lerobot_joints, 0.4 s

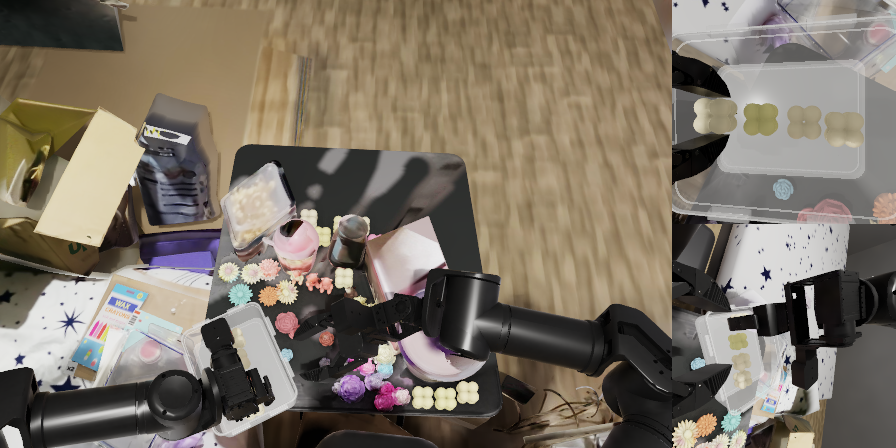R joints -85 -41 86 -122 -65 33 31, 309 111 189, -22 79 -57, 96 26 0, 62. L joints 78 103 56 -151 161 -13 75, 244 211 51, 0 -2 -100, 47 -88 1, 44. Camera 59 42 1137, 49 2 -87, 5 -100 1
{"right_j1.pos": -84.5, "right_j2.pos": -40.6, "right_j3.pos": 85.9, "right_j4.pos": -121.8, "right_j5.pos": -64.6, "right_j6.pos": 33.0, "right_j7.pos": 31.2, "right_grip.pos": 66, "left_j1.pos": 78.3, "left_j2.pos": 103.3, "left_j3.pos": 56.2, "left_j4.pos": -150.7, "left_j5.pos": 160.6, "left_j6.pos": -13.5, "left_j7.pos": 75.4, "left_grip.pos": 46}

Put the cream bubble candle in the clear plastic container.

{"right_j1.pos": -84.5, "right_j2.pos": -40.7, "right_j3.pos": 85.9, "right_j4.pos": -121.8, "right_j5.pos": -64.6, "right_j6.pos": 33.0, "right_j7.pos": 31.2, "right_grip.pos": 67, "left_j1.pos": 75.2, "left_j2.pos": 104.6, "left_j3.pos": 51.1, "left_j4.pos": -150.0, "left_j5.pos": 159.9, "left_j6.pos": -14.5, "left_j7.pos": 73.3, "left_grip.pos": 29}
